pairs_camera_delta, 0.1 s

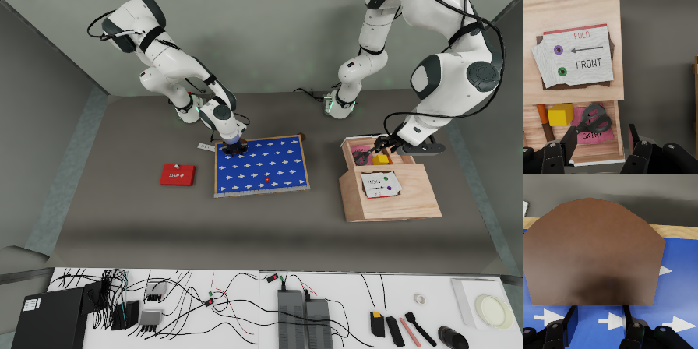R -141 -117 1018, 4 37 93, 99 -15 1, 52. L 496 -97 709, 5 33 94, -100 1 5, 59. Camera 1054, -4 -33 -94

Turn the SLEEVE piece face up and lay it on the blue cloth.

R: position x=-4 y=-16 z=+5 rotation rx=+0.1 ry=-0.1 rz=+0.0 grip=-1 | L: position x=+0 y=+0 z=+0 grip=-1
